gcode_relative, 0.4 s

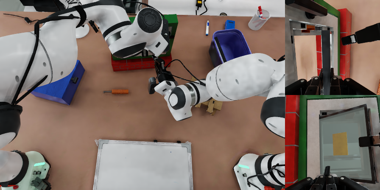R 527 -58 163, 92 38 2, -1 -2 100, 0. L 531 4 249, 45 5 -89, -89 -10 -45, 15. Camera 0 2 927, 38 0 -93, 1 -100 1

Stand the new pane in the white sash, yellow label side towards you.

T1 G91 G1 X9.2 Y1.3 Z5.3 A-0.1 B0.1 C0.1 S0.0
T2 G91 G1 X0.0 Y0.0 Z0.0 A0.0 B0.0 C0.0 S0.0
